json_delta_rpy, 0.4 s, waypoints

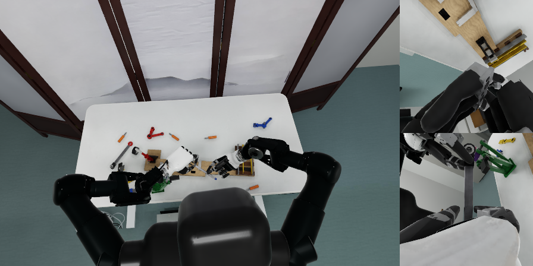R 320 -39 154, -38 92 -13, 45 6 -89, 19, tips -18 142 184, -14 179 189, -25 143 149, -46 148 144, -68 151 138. L 352 13 169, -13 -62 -77, 73 -59 35, 16, tips 45 122 189, 45 179 195, 49 130 149, 69 135 140, 89 138 130. Camera -7 12 1143, 47 -3 -88, -7 -100 0

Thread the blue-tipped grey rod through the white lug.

{"right": {"position": {"x": 7.8, "y": -50.8, "z": 0.1}, "rotation": {"roll": -0.1, "pitch": 0.0, "yaw": -0.1}, "grip": 0.28, "thumb": {"thumb_x": 0.0, "thumb_y": 0.2, "thumb_z": -0.1}, "index": {"index_x": 0.0, "index_y": -0.4, "index_z": 0.0}}, "left": {"position": {"x": 0.3, "y": -0.3, "z": 1.0}, "grip": 0.00, "index": {"index_x": 0.0, "index_y": -0.1, "index_z": 0.0}}}
